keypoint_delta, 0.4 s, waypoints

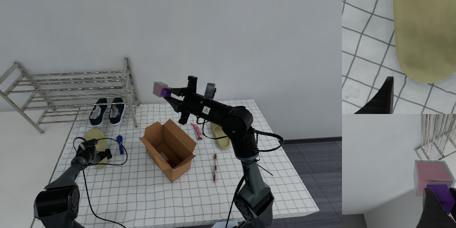R -3 339 394, -77 13 62, -16 91 -39, 22. L -390 845 425, -17 93 32, 90 1 43, 99. Camera 926, 1 74 67, 100 -1 0

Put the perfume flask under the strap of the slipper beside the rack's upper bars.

R510495505506507503513468523 L500500500504500502496500498
